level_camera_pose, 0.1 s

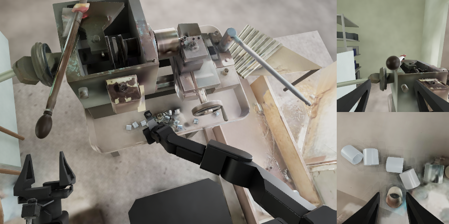R 50 1101 259, -33 91 27, 83 14 53, 39. L -212 589 68, -11 -26 96, 99 0 12, 68. Camera 1797, 12 94 31, 99 -13 0
R512775315467591527583514553039 L447647267489474596599500512068

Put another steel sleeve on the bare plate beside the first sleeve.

R513775315468591527584514553035
